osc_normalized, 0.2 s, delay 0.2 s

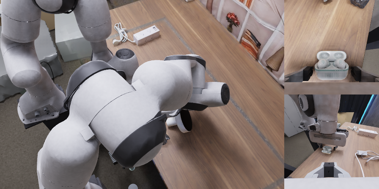R 460 -45 139, -35 61 -71, 86 51 0, 0. L 372 72 18, 6 -18 -98, -95 -32 0, 78. Camera 140 -449 1004, 23 46 -86, 89 -46 0

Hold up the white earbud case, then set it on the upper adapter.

[0.000, 0.000, 0.000, 0.000, 0.000, 0.000, 1.00, -0.001, -0.003, 0.006, -0.001, -0.004, -0.002, -0.83]
